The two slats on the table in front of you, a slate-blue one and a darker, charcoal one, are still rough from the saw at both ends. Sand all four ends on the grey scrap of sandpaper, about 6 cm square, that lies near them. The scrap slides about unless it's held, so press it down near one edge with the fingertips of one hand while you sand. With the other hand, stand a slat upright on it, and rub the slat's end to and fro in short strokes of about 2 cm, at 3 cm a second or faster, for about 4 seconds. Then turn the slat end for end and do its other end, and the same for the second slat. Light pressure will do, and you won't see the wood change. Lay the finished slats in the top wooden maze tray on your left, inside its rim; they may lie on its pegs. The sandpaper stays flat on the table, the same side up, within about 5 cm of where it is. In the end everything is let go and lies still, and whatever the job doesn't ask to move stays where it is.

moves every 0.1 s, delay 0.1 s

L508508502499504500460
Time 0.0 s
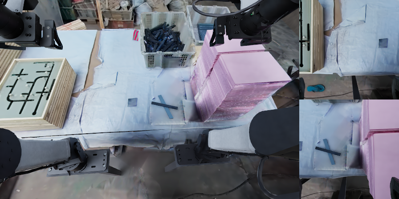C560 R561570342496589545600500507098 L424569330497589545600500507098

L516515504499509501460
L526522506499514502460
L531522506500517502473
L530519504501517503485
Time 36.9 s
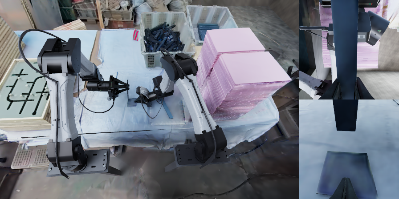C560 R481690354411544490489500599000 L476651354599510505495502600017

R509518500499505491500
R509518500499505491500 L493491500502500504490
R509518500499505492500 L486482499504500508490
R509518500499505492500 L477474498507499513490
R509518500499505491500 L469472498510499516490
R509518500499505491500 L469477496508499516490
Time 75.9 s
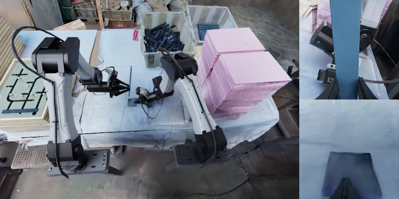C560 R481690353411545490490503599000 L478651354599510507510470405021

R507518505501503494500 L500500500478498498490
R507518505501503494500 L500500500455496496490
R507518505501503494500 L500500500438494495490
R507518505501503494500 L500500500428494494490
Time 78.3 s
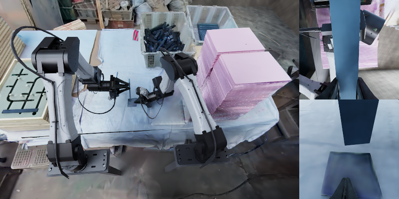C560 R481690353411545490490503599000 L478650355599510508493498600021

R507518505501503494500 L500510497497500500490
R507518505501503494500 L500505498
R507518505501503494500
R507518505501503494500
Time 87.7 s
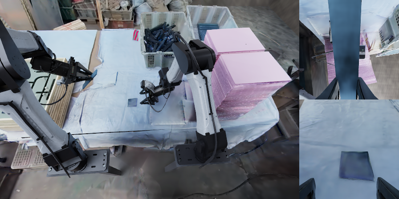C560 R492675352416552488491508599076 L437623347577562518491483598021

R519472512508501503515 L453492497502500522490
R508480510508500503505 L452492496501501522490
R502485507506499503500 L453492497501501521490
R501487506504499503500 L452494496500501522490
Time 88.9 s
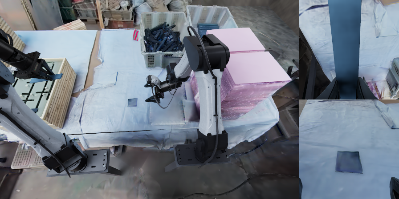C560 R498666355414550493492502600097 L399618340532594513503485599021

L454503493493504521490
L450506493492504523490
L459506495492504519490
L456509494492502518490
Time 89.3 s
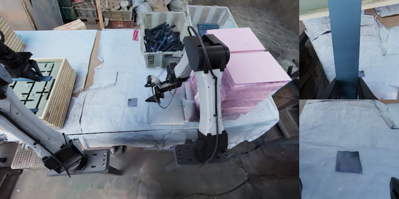C560 R498666355414550493492502600097 L388617337514599508508491599021

L452513494491501517490
L457513495492500514490
L457517493493497510490
L455519494496494507490
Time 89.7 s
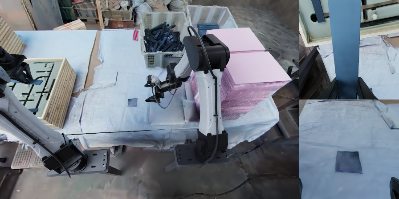C560 R498666355414550493492501600097 L378619335501600502509498600021

L450522494497491505490
L461519496497493503490
L466525498498495503490
L467531499498495503490
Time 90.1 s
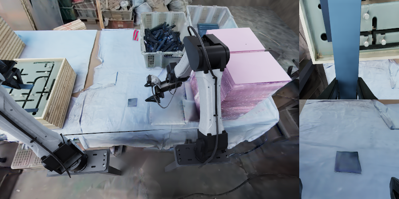C560 R498666355414550493492501600097 L366624332499600500501500600021

L464538497498494502490
L472532496497496501490
L479534498498497502490
L482538502498499503490
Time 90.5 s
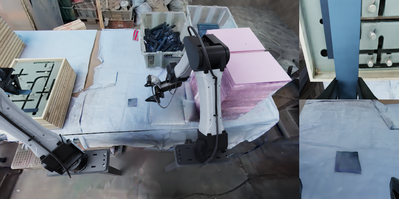C560 R498666355414550493492501600097 L359633331498600500496500600021

L486546499497499501490
L493547492494498498490
L496545490494499498490
L496538493496499499490
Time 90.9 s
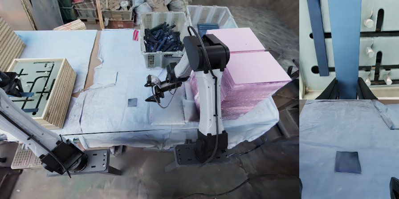C560 R498666355414550493492501600097 L355641332496600502495498600021

L497536494496499500490
L499535493495499499490
L500532493495500499490
L499529494495500499490
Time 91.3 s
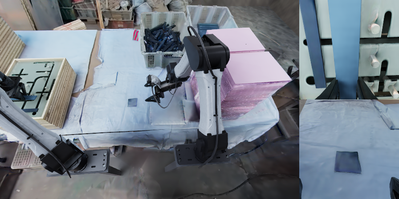C560 R498666355414550493492501600097 L355648332495600503494497600021

L498527494495499499490
L498527494496499499490
L498527494496499500490
L499526493496499499490
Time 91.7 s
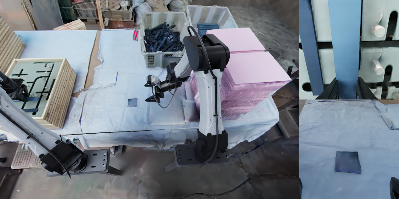C560 R498666355414550493492501600097 L354651332496600502494497600021

L500524493495499499490
L499521493495499499490
L499519494496500499490
L498518494496500500490
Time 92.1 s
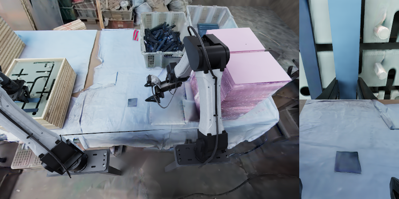C560 R498666355414550493492501600097 L355653332496600502494498600021

L498518494496499500490
L499518494496499499490
L500515494496499499490
L499508496
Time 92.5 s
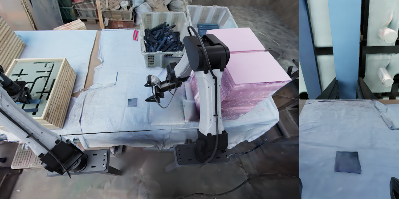C560 R498666355414550493492501600097 L355656331497600500494500600021

L498502499
hold
hold
hold
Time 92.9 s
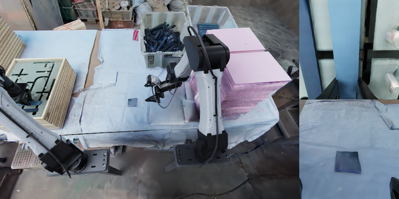C560 R498666355414550493492501600097 L354657330496600498494501600021

hold
L500500500500500500514
L500500500500500500514
L500500500500500500512
hold
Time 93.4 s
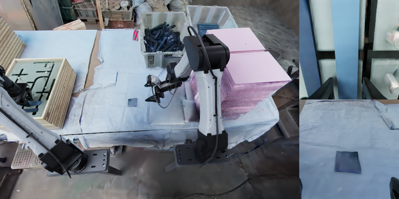C560 R498666355414550493492501600097 L354657330496600498494501600034

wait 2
L500495500
L500490500
L500482500
L499473502
L497461504
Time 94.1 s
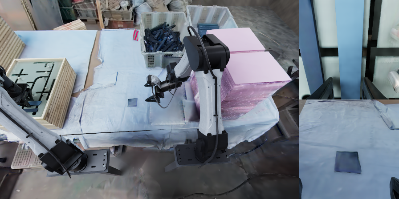C560 R498666355414550493492501600097 L356657329499600496494504600034

L494448508504499504500
L494433511505499506536
L495423513506499507536
L501420514506500508518
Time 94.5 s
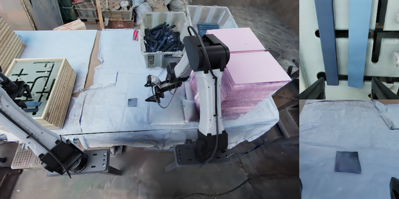C560 R498666355414550493492501600097 L358648327503600493493507600061

L507423513506501507500
L507443513506502507500
L503462514506502506500
L501476511504502505500
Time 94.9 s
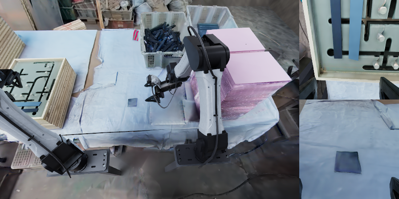C560 R498666355414550493492501600097 L359632328500600495492505600070

L500480510503501504500
L500480509504501504500
L500481510504502504500
L500483508503502503500
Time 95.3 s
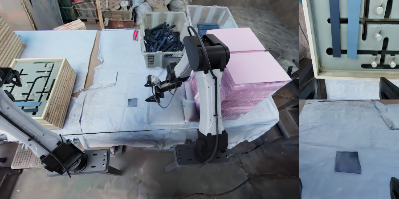C560 R498666355414550493492501600097 L360630329499600496492504600070

L499485506503501503500
L500491503
L501497501
hold
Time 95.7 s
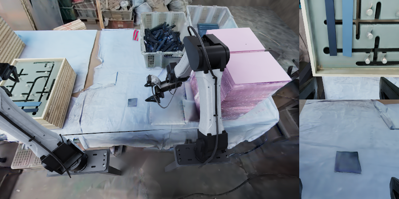C560 R498666355414550493492501600097 L359626331495600499493501600070

L501502500
L501502500
L500502500
L500502500
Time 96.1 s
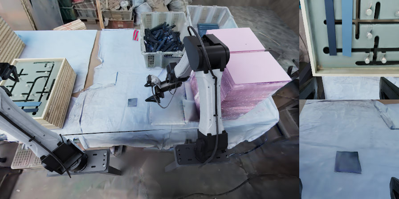C560 R498666355414550493493501600097 L359626331495600499493501600070

L500502500
L500502500
L500502500
L500502500
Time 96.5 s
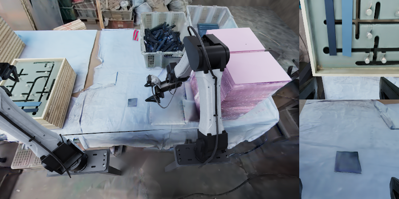C560 R498666355414550493492501600097 L359626331495600499493501600070

L500502500
L500502500
L501502500
hold
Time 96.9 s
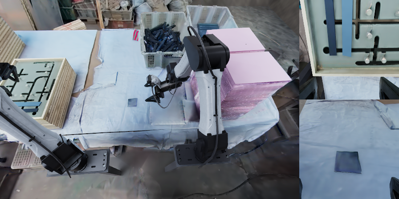C560 R498666355414550493493501600097 L359626331495600499493501600070

hold
hold
hold
hold
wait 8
done
